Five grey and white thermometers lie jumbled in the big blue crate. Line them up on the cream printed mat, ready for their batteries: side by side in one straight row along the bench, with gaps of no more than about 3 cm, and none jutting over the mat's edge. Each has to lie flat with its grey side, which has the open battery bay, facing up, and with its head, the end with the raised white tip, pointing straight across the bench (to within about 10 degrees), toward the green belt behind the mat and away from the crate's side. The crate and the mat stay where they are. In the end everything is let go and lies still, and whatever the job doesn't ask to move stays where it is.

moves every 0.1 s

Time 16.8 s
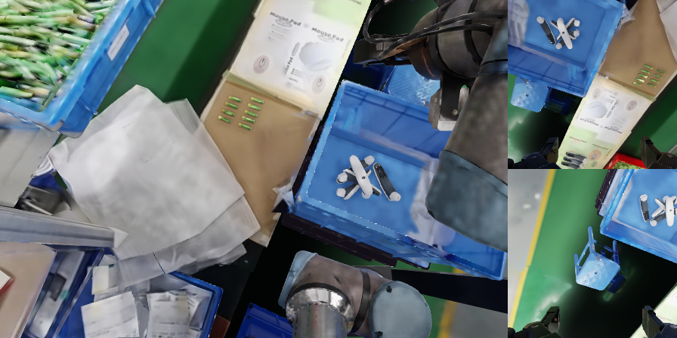C574 R698601319497589545400496501088 L550595321502587550400502501088

R495507501500500500466
R490513501499499500466
R476530502498498499466
R464545503497497498490
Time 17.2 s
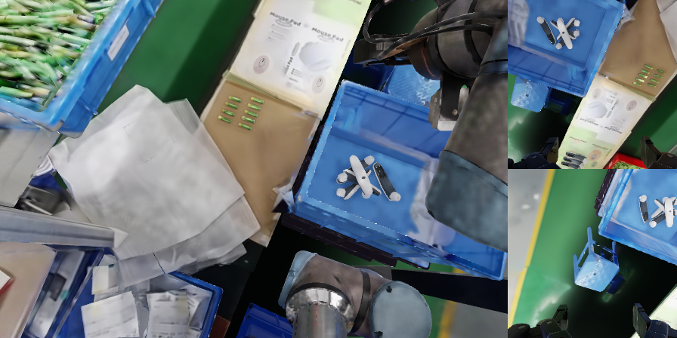C574 R695604319497589545400496500064 L550595321502587550400502501088

R450563505496496498482
R440576506495495497500
R433584506494495497500
R429590506493494497500
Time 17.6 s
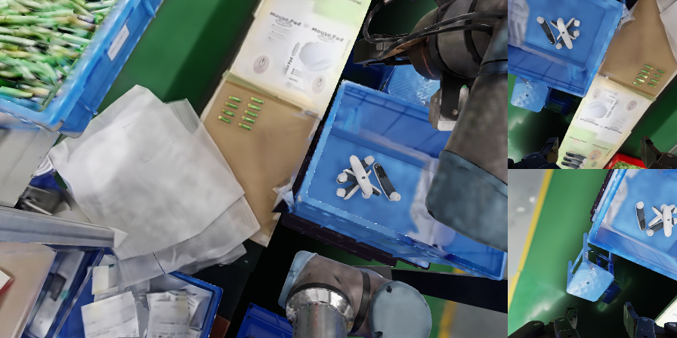C574 R682621321497591541400499496054 L550595321502587550400502501088

R427592506493494497500
R426593506493494497500
R426594505494494497500
R425594505494494498500
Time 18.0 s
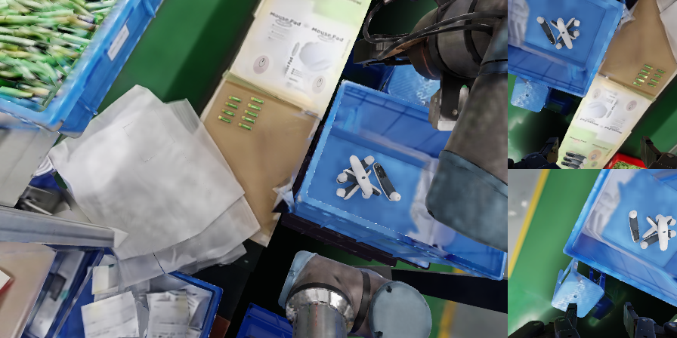C574 R664643322497594535400500491054 L550595321502587550400502501088

R425594505494494498500
R425594504493494498500
R425595504493494498500
R425595504493493498500
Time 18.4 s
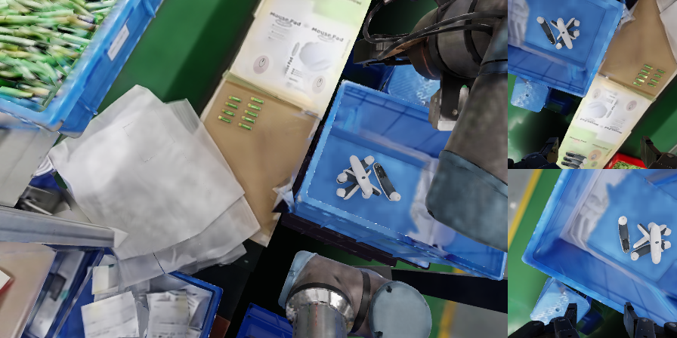C574 R646666324497595530401501486054 L550595321502587550400502501088

R425595504493493498500
R425595504494493498500
R426595504494493498500
R426595505494494498500
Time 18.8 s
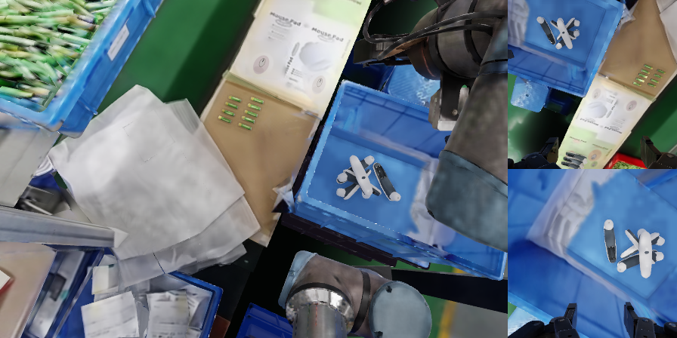C574 R629688325497597524402502480054 L550595321502587550400502501088

R426595506494494498500
R426595506493494498500
R425595506493493498500
R425595505493493498500
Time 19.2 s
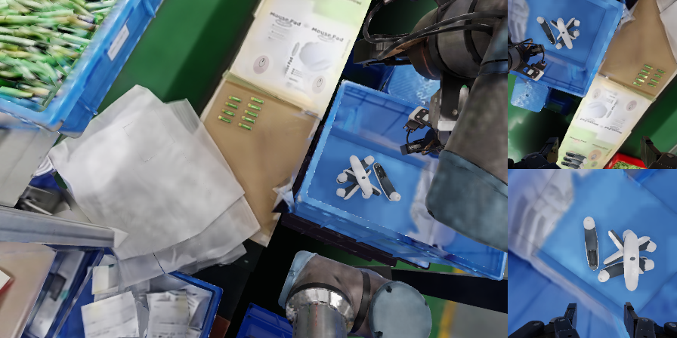C574 R611711327498598519403502475054 L550595321502587550400502501088

R427595505494493499500
R429595505494494499500
R443590506495495499500
R457585506496496499500
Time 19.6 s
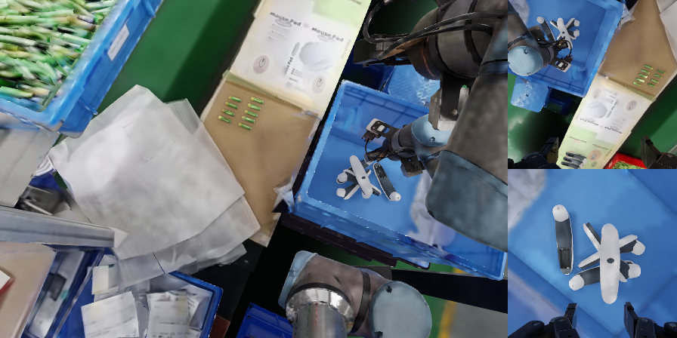C574 R594733329498599514405502470054 L550595321502587550400502501088

R473570505498498500500
R484556504
R492538503
R496523502
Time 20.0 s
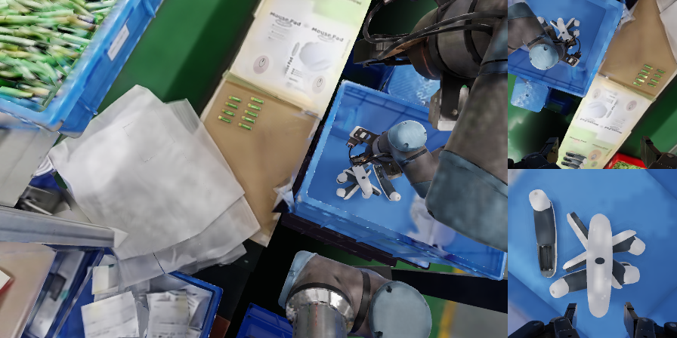C574 R589747330498599512405502468054 L550595321502587550400502501088

R498513501
R499506500
R499503500
hold
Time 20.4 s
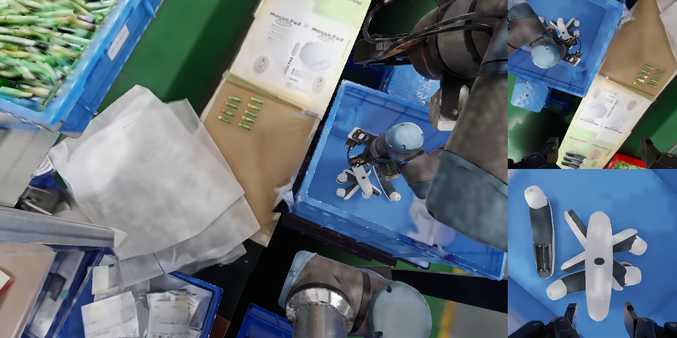C574 R589750330498599512405502469054 L550595321502587550400502501088

hold
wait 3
R500507500
R500515501
R500523502
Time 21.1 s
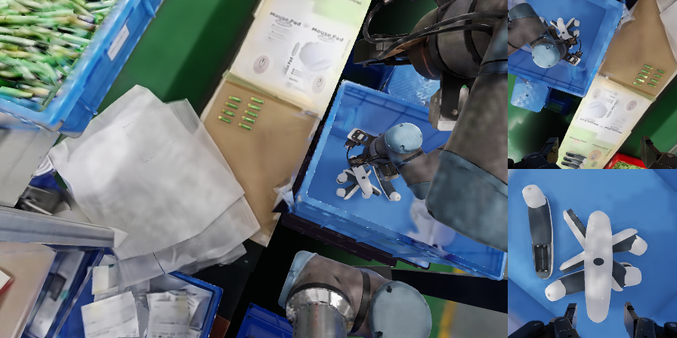C574 R589751330498599512405502468054 L550595321502587550400502501088

R500528503
R500530503
R500530504
R500528504
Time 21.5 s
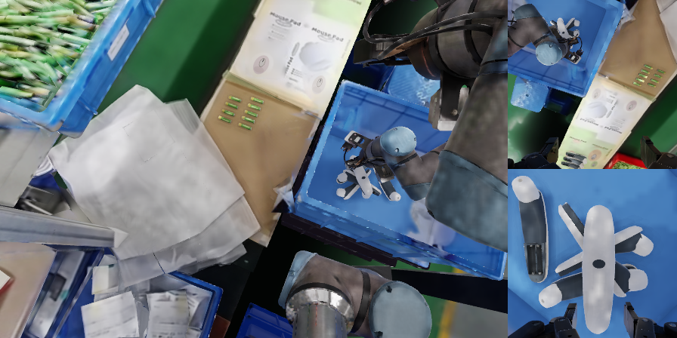C574 R589758330498599512405502468054 L550595321502587550400502501088

R500527504
R500520503
R500513502
R500508501
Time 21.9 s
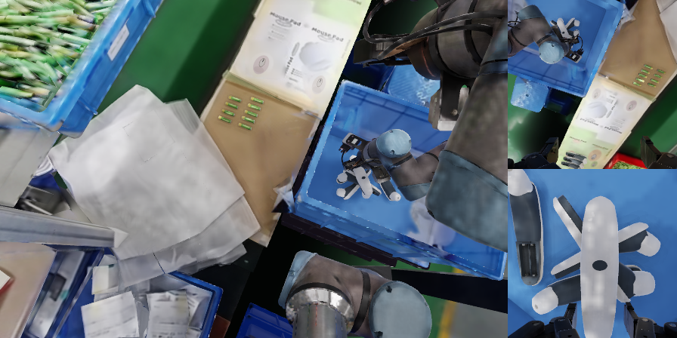C574 R588763331498599512405502468054 L550595321502587550400502501088

R501504501
R501502501
hold
hold
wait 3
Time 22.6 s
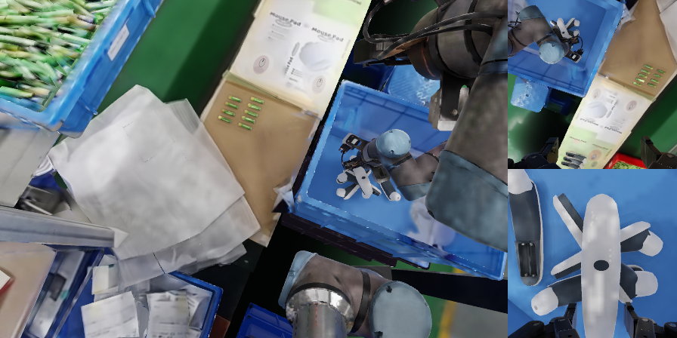C574 R589764331498599512405502468054 L550595321502587550400502501088

R500500500500500501460
R500500500500500501460
R499500500500500501460
hold
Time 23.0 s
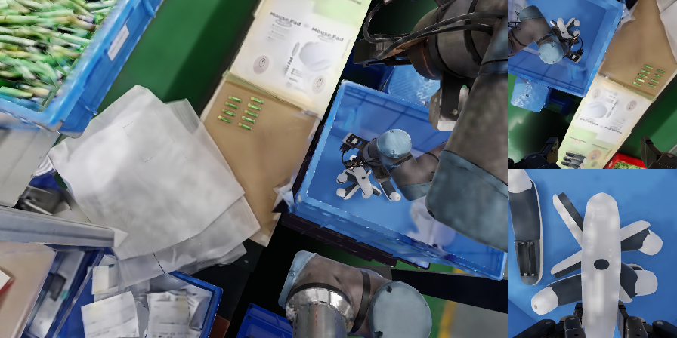C574 R589764332497599512405501468035 L550595321502587550400502501088

R500501500500500500463
R500501500500500500467
R500493499500500500467
R501484499500500500467
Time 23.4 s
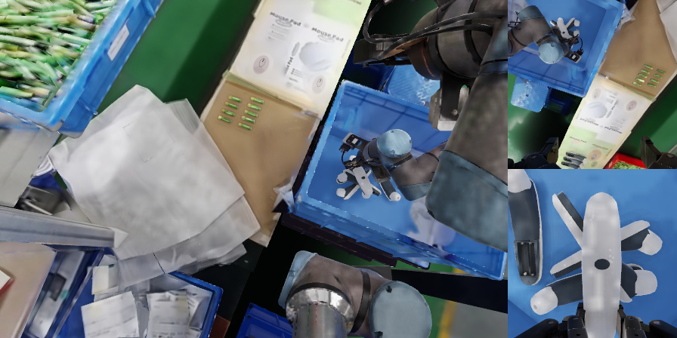C574 R589764331497599512405501468033 L550595321502587550400502501088

R501465499
R500447500
R500437501
R500431501
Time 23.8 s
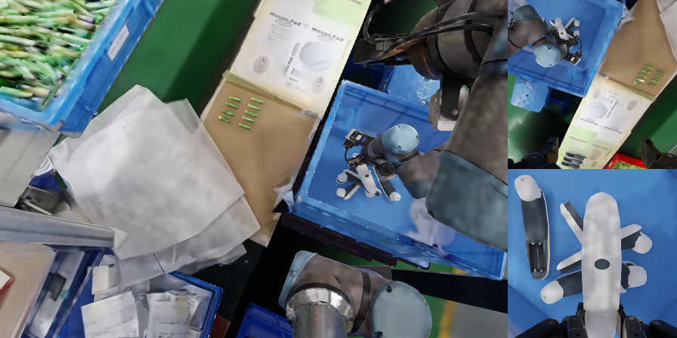C574 R589753331497599512405501468033 L550595321502587550400502501088

R500440500
R500449500
R500465500
R500478500
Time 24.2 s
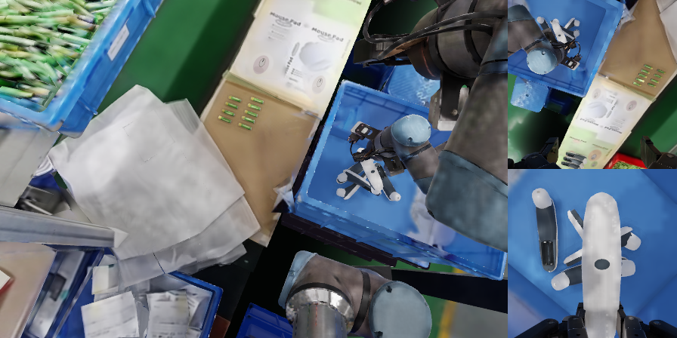C574 R589741331497599512405501468033 L550595321502587550400502501088

R500487501
R500493501
R499496501
R499497501
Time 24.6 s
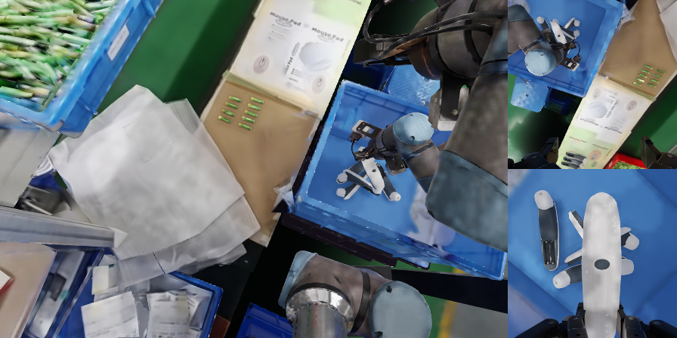C574 R589739331497599512405501468033 L550595321502587550400502501088

R500498501
hold
hold
hold
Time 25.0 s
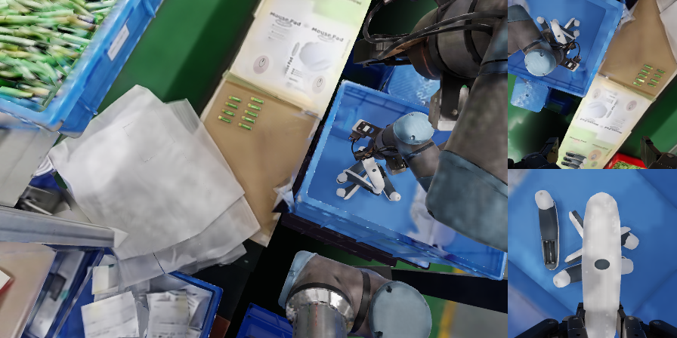C574 R589739331497599512405501468033 L550595321502587550400502501088

hold
hold
R500494501497502502490 L500500500500500500468
R499489501494505504490 L500500500500500500468
R499474503486510510490 L500500500500500500468
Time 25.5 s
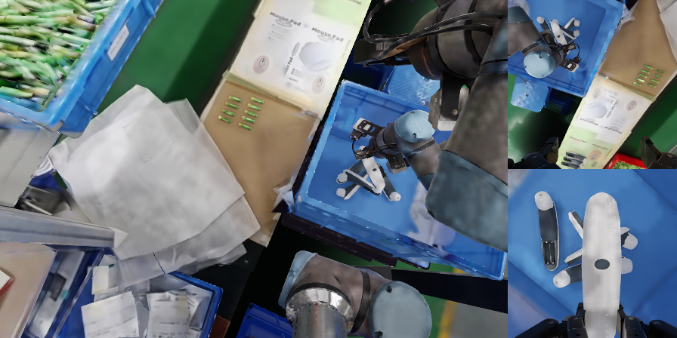C574 R589737332495599510405499470033 L550595321502587550400502501084

R498461505480516515490
R498444509470522519490 L500500500500500500476
R498431513463527523490 L500500500500500500493
R498421516456530523490 L503506502502503499500
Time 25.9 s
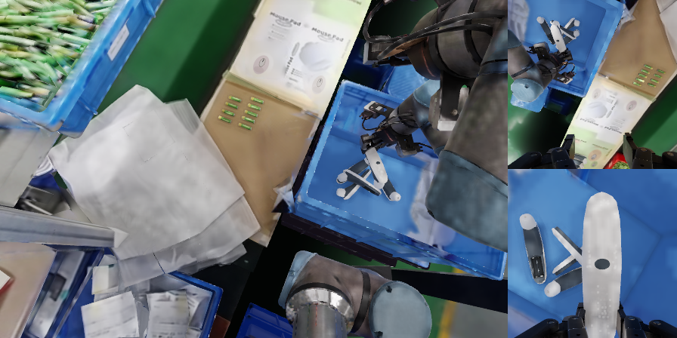C574 R588726333482598490403480488033 L550595321502587550400502501055

R498414519452531523490 L506512504503505497500
R499411521448531521490 L514528509508512494500
R499408523446530519490 L521542513512518490500
R499408526443528516490 L530559519519525487500
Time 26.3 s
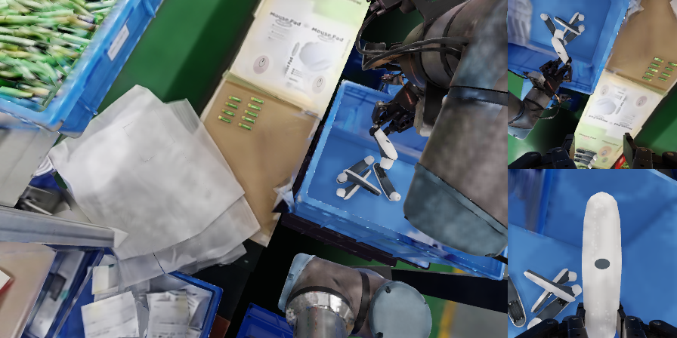C574 R588706338459581459409466524033 L553601323511584554401506510055

R499409527441525514490 L537572523525530485500
R500411528441522511490 L541581525531532485500
R500413529441519509490 L542585526534532485500
R500434523455513506490 L533568517528525489500
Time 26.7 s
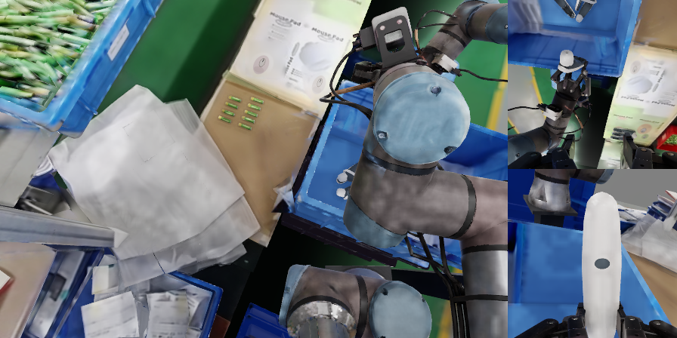C574 R588685344443550435419477554033 L563618330535567565408513536055

R500442521460510505490 L531565516529523490500
R500462514473506503490 L524551509523518492500
R500463514473505503490 L524551511524517492500
R500475509481503502490 L520542507520513494500
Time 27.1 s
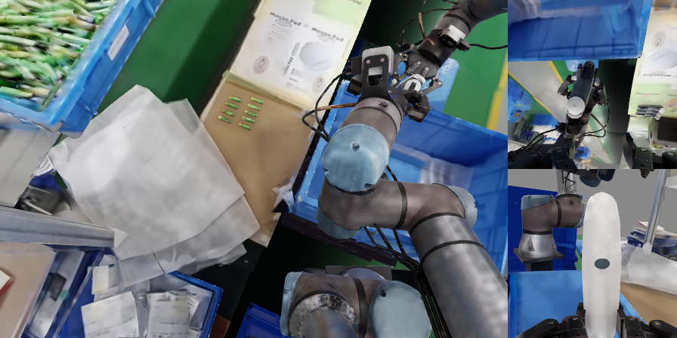C574 R588673348437529428423492564033 L569632335551550570416510553055

R500478508483503502490 L521543509522512494500
R500481507485502501490 L522545509523512494500
R500487506489502501490 L520540508521510494500
R500491504492501500490 L517535507518509495500
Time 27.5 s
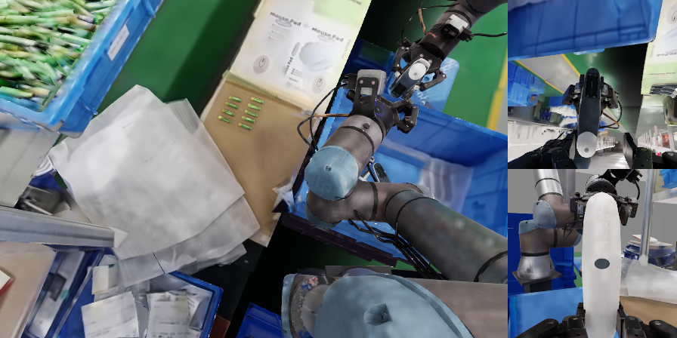C574 R588668350435520426425499566033 L574642338560534573422504563055

R500496503495501500490 L511525503512506496500
L507516501508504498500
L503509501504502499500
L502504500
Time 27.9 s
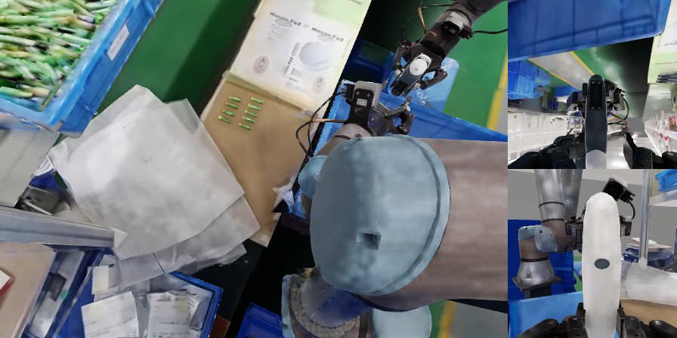C574 R588667351435518426425501566033 L577647338564526573425500566055

L501502500
hold
hold
hold
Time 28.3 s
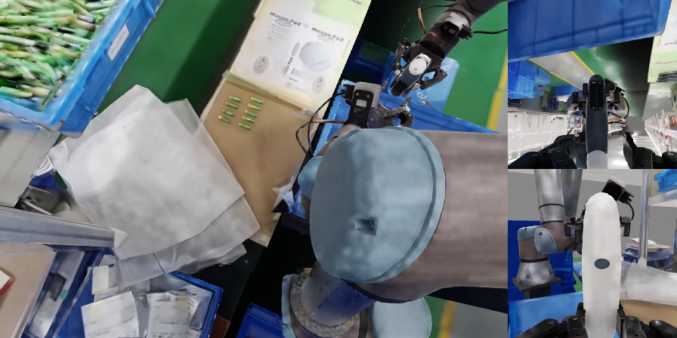C574 R588668351435517426425501566033 L577647338564526573425500566055

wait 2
L504501505501499500500
L508503510
L518506522502498499500
L528509532502498498500
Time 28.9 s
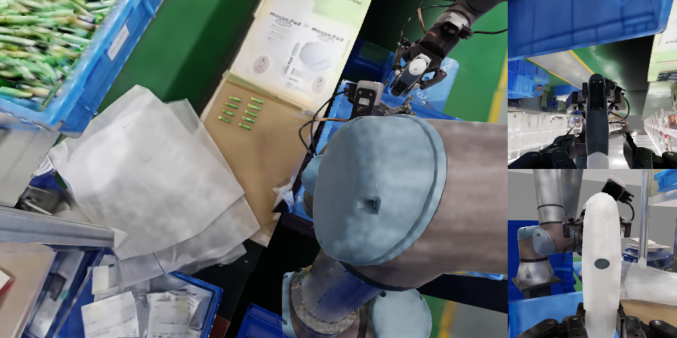C574 R588668351435517426425501566033 L579648340563525573424500565055

L533511538502498498500
L536512541
L531511536
L526509530
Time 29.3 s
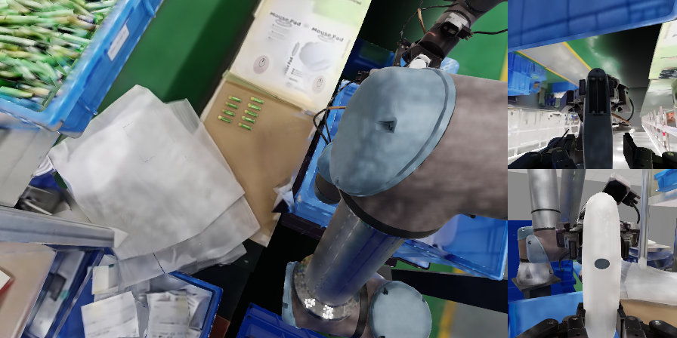C574 R588668351435517426425501566033 L587651350563523574424500565055

L517506521
L510504513
L505502507
L502501504
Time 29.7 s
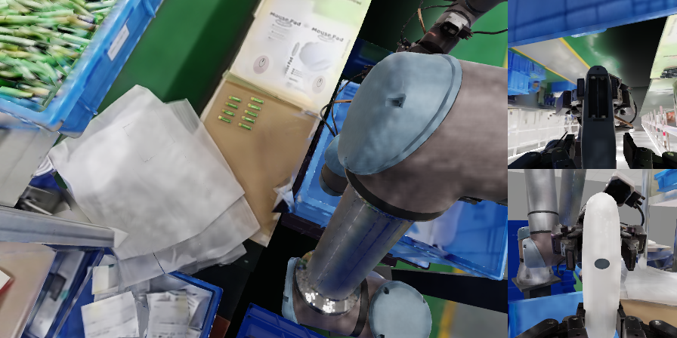C574 R588668351435517426425501566033 L590652354563523574424500564055

L501501502
hold
hold
L500500500500500500460
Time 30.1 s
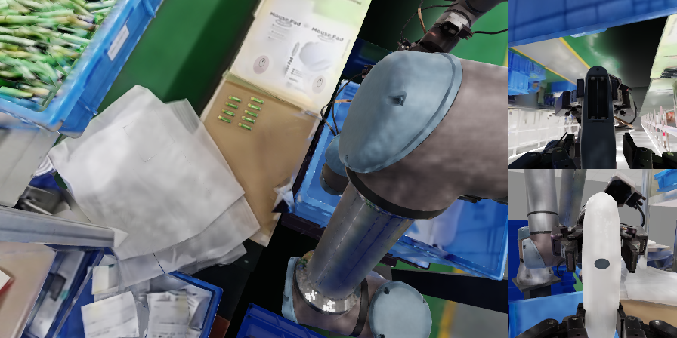C574 R588668351435517426425501566033 L590652354563523574423500564055

L500500501500500500460
L500500501500500500460
hold
L500500500500500500460
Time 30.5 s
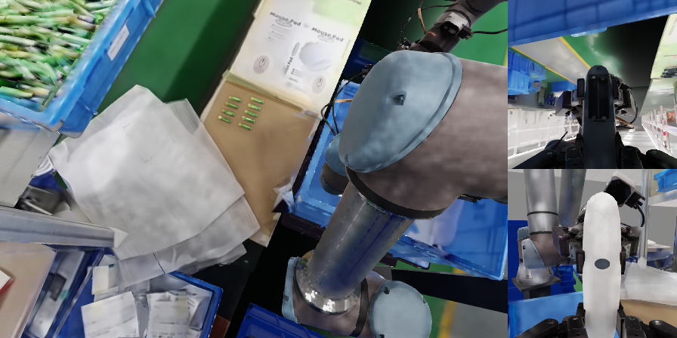C574 R588668351435517426425501566033 L590652354563523574424500565033

L500501500500500500467
L500501500500500500467
R500500500500499500520 L499501500500500500467
R500500500500499500520
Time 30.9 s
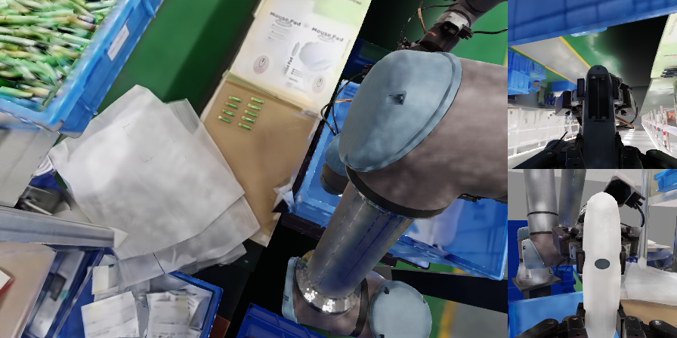C574 R588667351435517426425501566033 L590652354563523574424500565033

R501500500500499500520
R500500500500500500520
R505500506500500500514 L494501494
R510499511 L490502488
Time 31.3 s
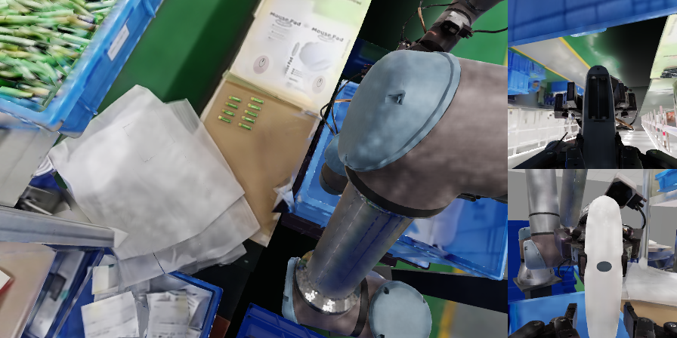C574 R588667351435517426425501566053 L590652354563523574424500564033

R523499512500501494500 L476511490490498497490
R536500512501502487500 L464520494479497494490
R533510482501506473500 L452532508464492490490
R528518452502509461500 L444540521451489486490
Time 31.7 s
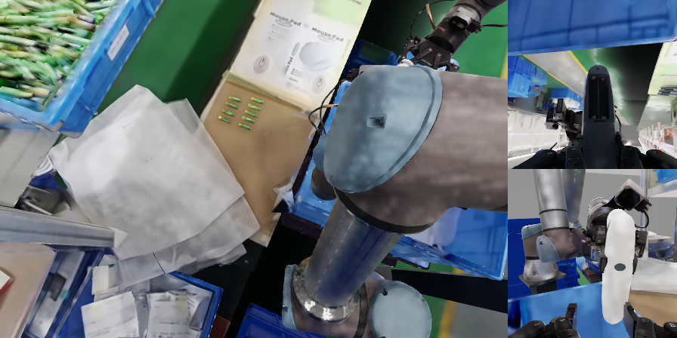C574 R595668352436524427426509567053 L582657353562532572422513561033

R519532427503514451500 L439545531443483484490
R514544411504518444500 L436548537439479484490
R510557409506524441500 L434548540437474485490
R508567412508528440500 L433548541437471487490
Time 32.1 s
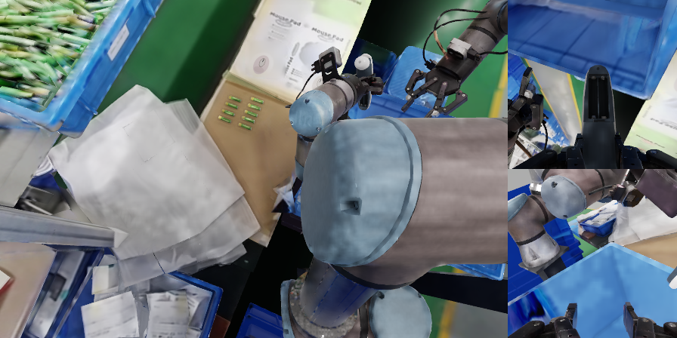C574 R599678333445553435445536576053 L567670362557557559418548532033

R507579423511533441500 L432547542437467489490
R506588433513537442500 L431546542438465492490
R506598448516540445500 L431546542439462496490
R505605460518543448500 L430546542440460499490
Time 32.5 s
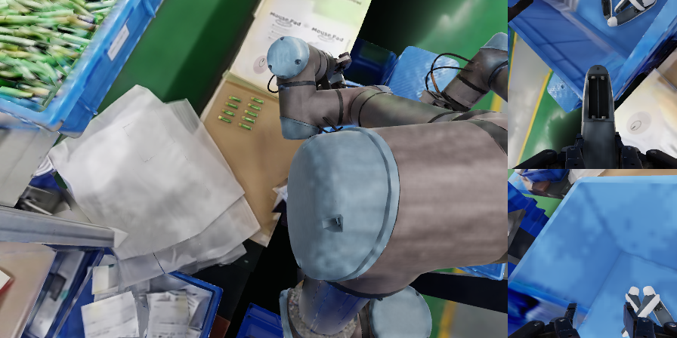C574 R600699316464582455488544589053 L550681373548579538421558480033

R505610474520544453500 L430545543442457503490
R504612484522544458500 L430544543444455506490
R504613491524542463500 L430543543447454510490
R503612496525541467500 L431542543449453513490
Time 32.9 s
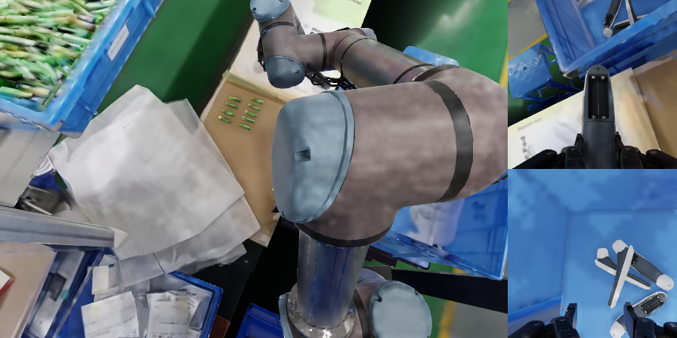C574 R601726312487597480535524591053 L533693384536593511437533430033

R503601498520532476500 L443546535459462513490
R502591498516523483500 L456551527468470512490
R502572498510514491500 L471548517480481508490
R501556498506508495500 L483543509488489505490
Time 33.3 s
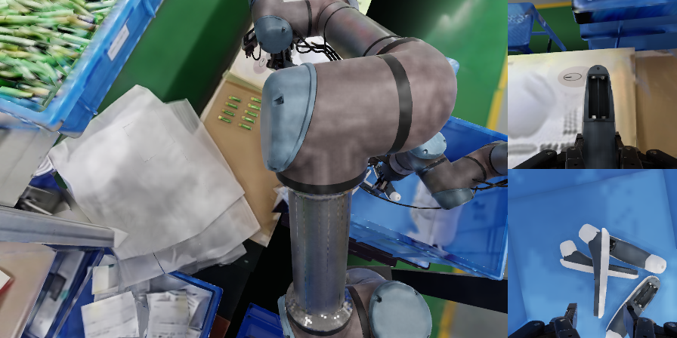C574 R602749311501600495556503583053 L522704391527596492457504410033

R501537499503504498500 L491530505494494503490
R500522499 L496519502497497501490
R500512499 L498510501
R500505500 L499505501
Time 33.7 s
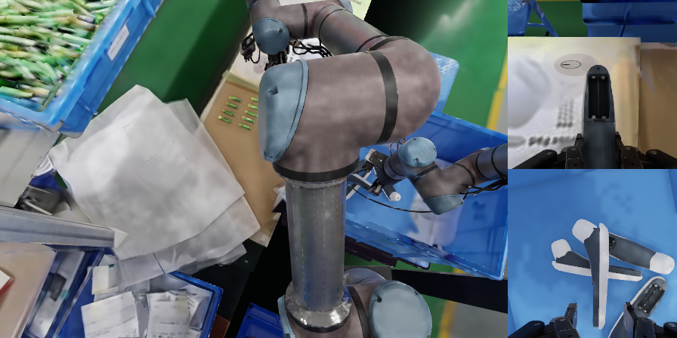C574 R602756311502600497558501581053 L520710391526596489460500408033

R500502500 L500502501
hold
hold
hold
hold
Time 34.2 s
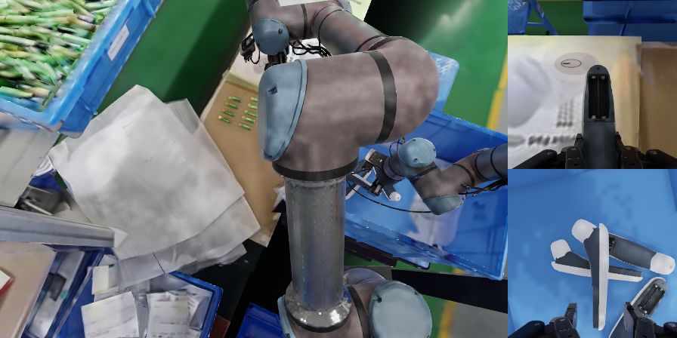C574 R602756311502600497558501581053 L520710392526596489461500408033

R501508500500500500485 L499506501500500501490
R503517501501500499485 L498512502
R503524500501500499485 L497520503501500502490
R503529501 L497526504
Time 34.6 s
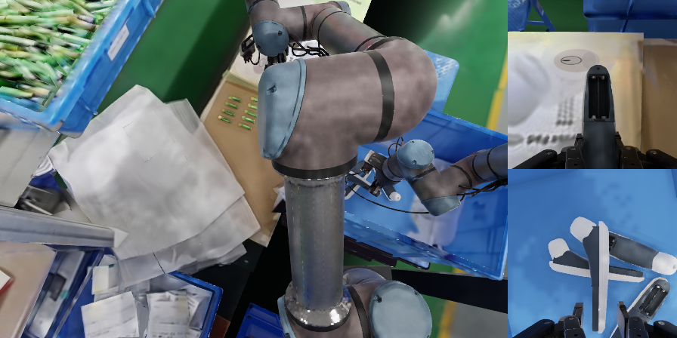C574 R602759311502600498558500581038 L520713392525596489461500408033

R502531501 L497526503
R501531500 L498525501
R501530500 L499519500
R501528500 L500512499
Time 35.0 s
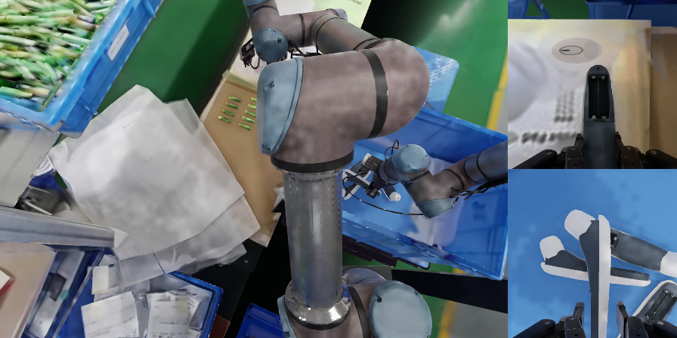C574 R603767311503600498558500581038 L519718393524597490461500408033

R501520500 L500507499
R500513500 L500504498
R500507500 L500503498
R500504500 L500502498
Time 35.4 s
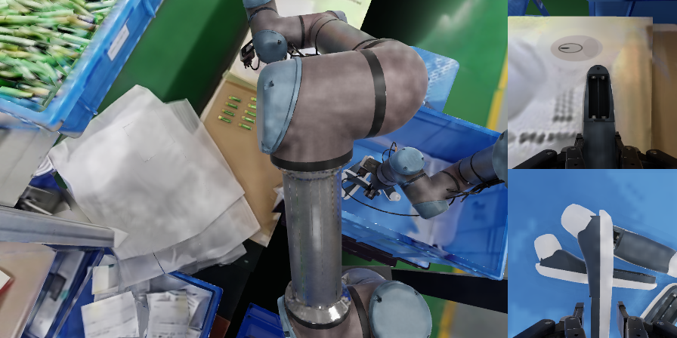C574 R603771311503600498558500581038 L519719393524597490461500408033

R500502500
hold
hold
hold
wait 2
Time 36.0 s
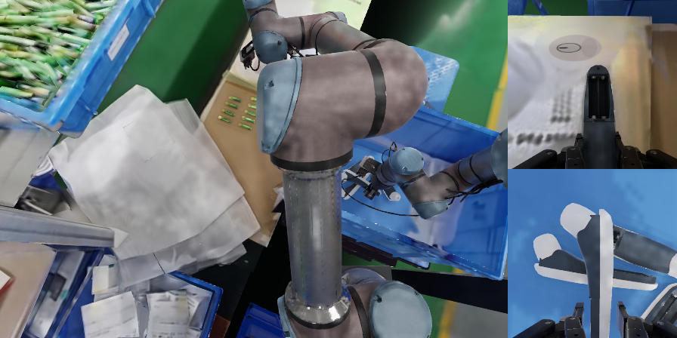C574 R603771311503600498558500581038 L519720393524597490461500408033

R500500500500500500462 L500499501500500500514
R501500500500500500462 L500499501500500500513
R501500500500500500462 L500499501500500500513
L500498501500500500513
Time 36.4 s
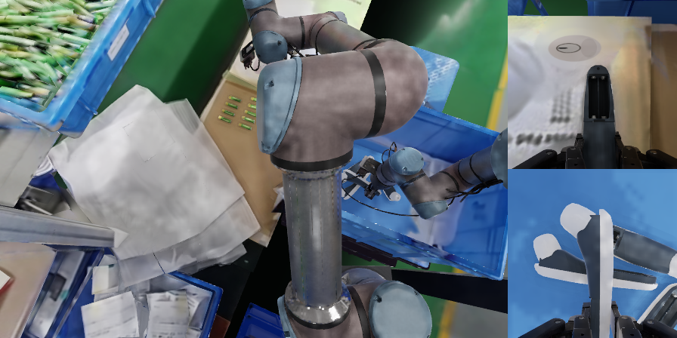C574 R603771311503600498558500581023 L519720392524597490461500408039

R501500500500500500478 L500490501500500500513
R501501499500500500478 L500482501
R501492500500500500478 L501459499
R500484500 L503437499
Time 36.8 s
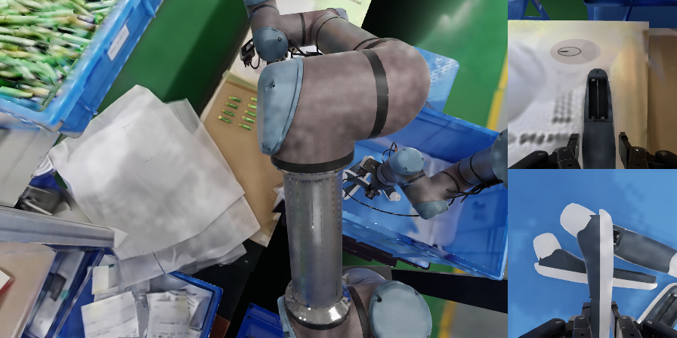C574 R603771311503600498558500581023 L519716392524596489461499408046

R499465501 L515421487
R499448501 L527411475
R499438501 L535415467
R499432501 L539423462
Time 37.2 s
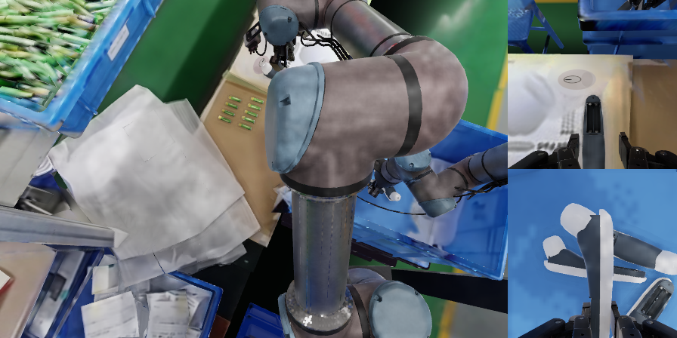C574 R603761311503600498558500581023 L524696388524597489461500408046

R499441500 L534439466
R500450500 L528454472
R500466500 L519470481
R500479500 L512482488
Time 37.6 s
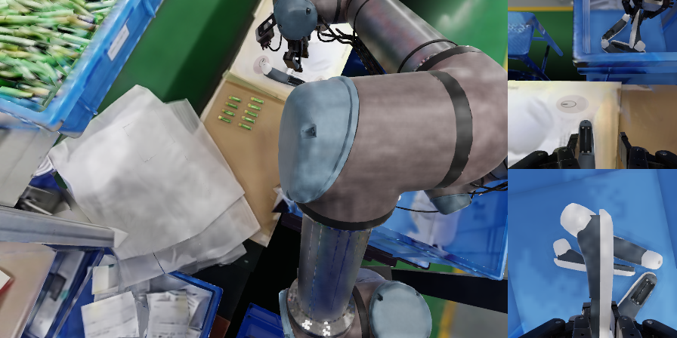C574 R603748311503600498558500581023 L531684381524597489461500408046

R500488500 L506490493
R499494500 L503495496
R499497500 L501497498
hold
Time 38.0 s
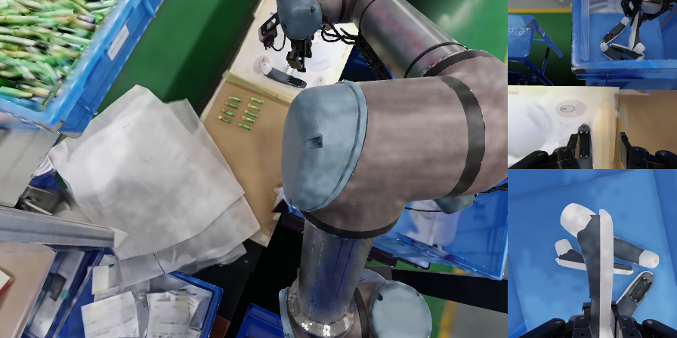C574 R603746311503600498558500581023 L533682380524597489461500408046

hold
L499501501
L499502501
L499502501
L499502501
L499502501
hold
